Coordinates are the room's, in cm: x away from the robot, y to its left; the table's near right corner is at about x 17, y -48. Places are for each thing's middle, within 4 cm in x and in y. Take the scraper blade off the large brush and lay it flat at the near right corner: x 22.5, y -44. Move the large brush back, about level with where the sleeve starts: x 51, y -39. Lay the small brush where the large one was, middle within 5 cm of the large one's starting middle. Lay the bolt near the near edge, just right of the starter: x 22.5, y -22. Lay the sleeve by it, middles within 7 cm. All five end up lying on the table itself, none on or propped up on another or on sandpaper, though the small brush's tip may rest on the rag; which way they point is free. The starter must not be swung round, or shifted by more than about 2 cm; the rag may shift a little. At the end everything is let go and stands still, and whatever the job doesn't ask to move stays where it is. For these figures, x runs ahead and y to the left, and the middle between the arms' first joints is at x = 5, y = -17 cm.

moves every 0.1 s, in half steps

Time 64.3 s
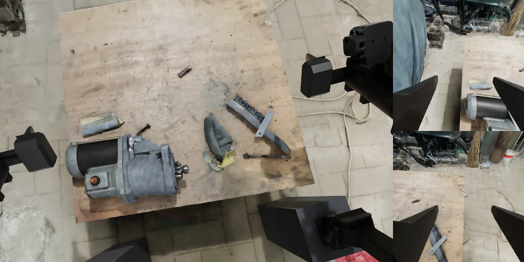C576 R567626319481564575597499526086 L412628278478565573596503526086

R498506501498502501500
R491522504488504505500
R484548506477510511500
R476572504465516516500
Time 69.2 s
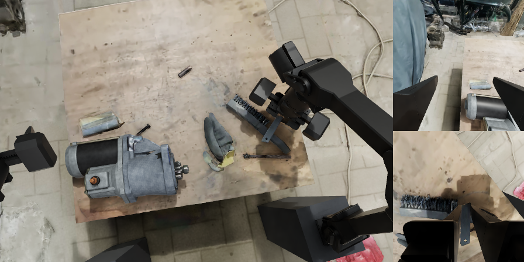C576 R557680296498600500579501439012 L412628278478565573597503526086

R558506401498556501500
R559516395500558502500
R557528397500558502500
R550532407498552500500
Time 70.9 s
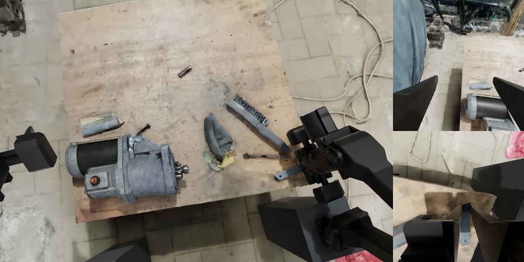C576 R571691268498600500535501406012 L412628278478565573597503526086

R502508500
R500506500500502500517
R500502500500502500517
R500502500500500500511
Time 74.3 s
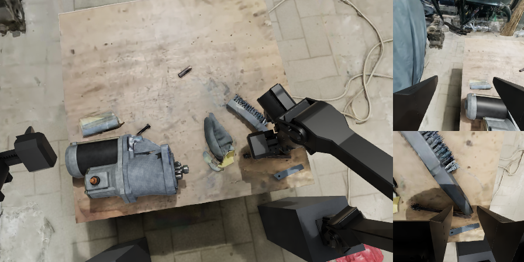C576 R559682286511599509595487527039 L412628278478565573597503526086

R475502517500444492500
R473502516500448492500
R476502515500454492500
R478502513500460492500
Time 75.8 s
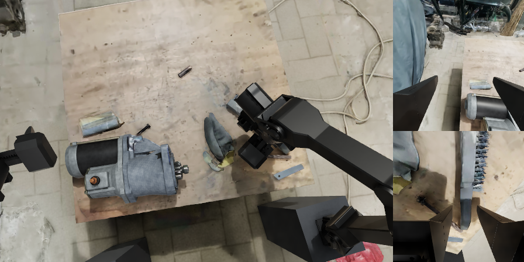C576 R551683291514598514567481572039 L412628278478565573597503526086

R500520506
R502526507
R502522507
R503522505
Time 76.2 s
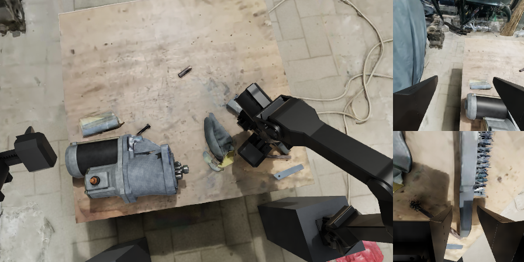C576 R552687293514598514567481572039 L412628278478565573597503526086

R501518502
R501514502
R501510502
R502508500
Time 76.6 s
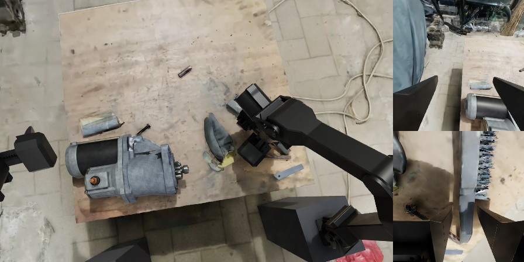C576 R552690293514598514567481572039 L412628278478565573597503526086

R500506500502500500469
R500504500500500500469
R500502500500500500482
R500502500500500500489
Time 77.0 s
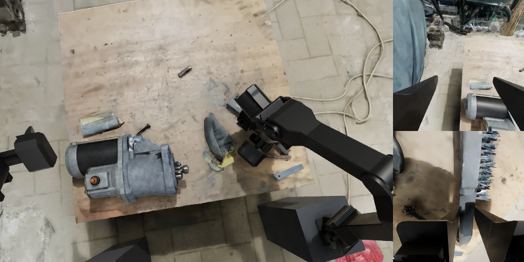C576 R552690293514598514567480572019 L412628278478565573597503526086

R497490495500500500489
R497476495500500500489
R495470495
R495470497
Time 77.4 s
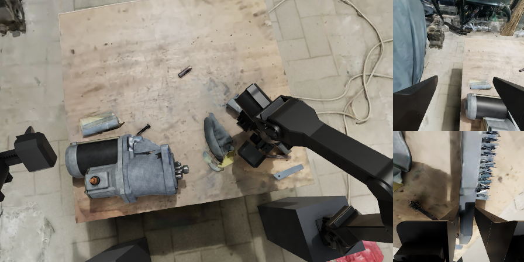C576 R551686292514598514566481572019 L412628278478565573597503526086

R496478499
R498490500
hold
hold
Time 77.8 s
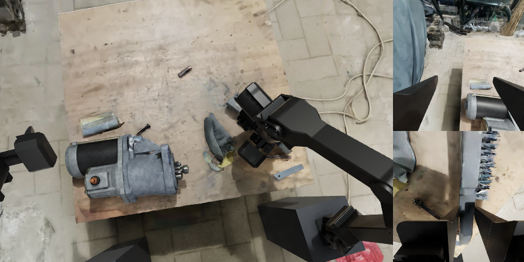C576 R551684292514598514566480572019 L412628278478565573597503526086

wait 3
R495498511500496500490
R487496536500490500490
R478492573500480500490
R475494601500474500490
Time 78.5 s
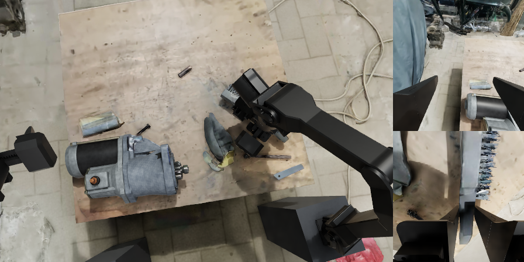C576 R548684302512598515560480578019 L412628278478565573597503526086

R476498620500470500490
R484504624500468498490
R492508615502470499490
R497508594502474499490
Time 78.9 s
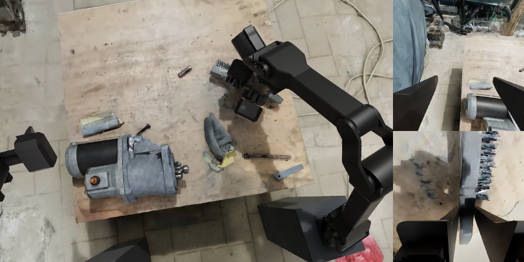C576 R545685326510598518542480588019 L412628278478565573597503526086

R500508558500484500490
R498504524500494500490
R499502504
hold
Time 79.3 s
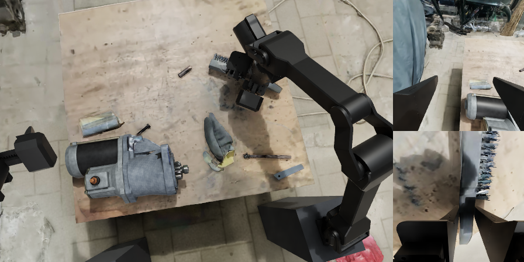C576 R545686331509598518538480590019 L412628278478565573597503526086

hold
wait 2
R500508502
R501516502
R501518502
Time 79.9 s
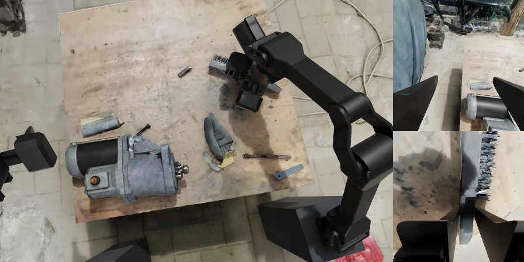C576 R545688331509598518538480590019 L412628278478565573597503526086

R501514502
R501510502
R500506500500498500519
R500504502500500500519
